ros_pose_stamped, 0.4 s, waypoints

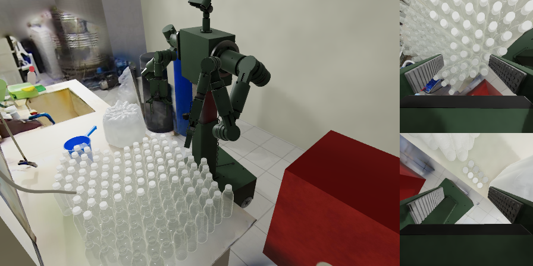R 375 -16 210, 14 15 -98, 70 -71 0, 85. L 447 442 314, 30 2 -95, -63 -74 -21, 85. Base. Camera 873 1173 945, -46 -69 -56, -83 55 0
right_pose: {position: {x: 0.3755, y: -0.0163, z: 0.2099}, orientation: {x: -0.920, y: -0.379, z: -0.096, w: 0.042}}
right_gripper: {position: 0.0852}
left_pose: {position: {x: 0.4472, y: 0.4423, z: 0.3135}, orientation: {x: -0.924, y: 0.352, z: -0.138, w: 0.061}}
left_gripper: {position: 0.0852}
base: {forward: 0.0000, left: 0.0000, turn_left: 0.000}

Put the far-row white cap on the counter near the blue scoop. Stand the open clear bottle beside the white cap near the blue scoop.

right_pose: {position: {x: 0.3755, y: -0.0165, z: 0.2095}, orientation: {x: -0.920, y: -0.378, z: -0.096, w: 0.042}}
left_pose: {position: {x: 0.4472, y: 0.4424, z: 0.3135}, orientation: {x: -0.924, y: 0.352, z: -0.138, w: 0.061}}
base: {forward: 0.0123, left: -0.0154, turn_left: 0.000}
